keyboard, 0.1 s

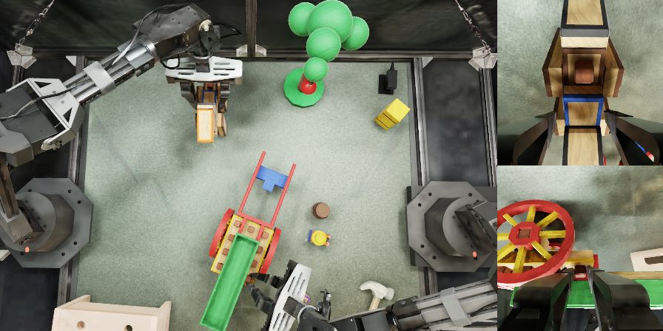R 5 757 -132, -61 75 25, -40 -2 -92, 13. L -94 754 247, 0 94 -34, 100 0 0, 44. Camera 861, 0 99 15, 100 0 0

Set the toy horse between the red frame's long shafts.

R> x13 L> f1
